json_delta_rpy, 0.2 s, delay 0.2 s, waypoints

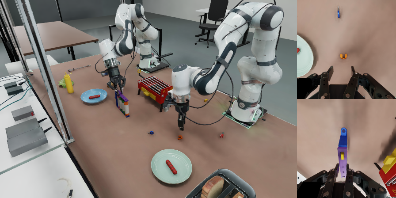R 592 -51 151, 4 50 -87, -100 9 0, 22. L 469 405 100, -7 11 -99, -82 -57 0, 51. Camera 1126 908 806, -53 -65 -55, -78 63 0

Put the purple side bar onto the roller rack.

{"right": {"position": {"x": -0.3, "y": 1.0, "z": -6.2}, "rotation": {"roll": 0.0, "pitch": -0.1, "yaw": -0.1}, "grip": 0.00}, "left": {"position": {"x": -0.3, "y": 0.3, "z": 0.7}}}
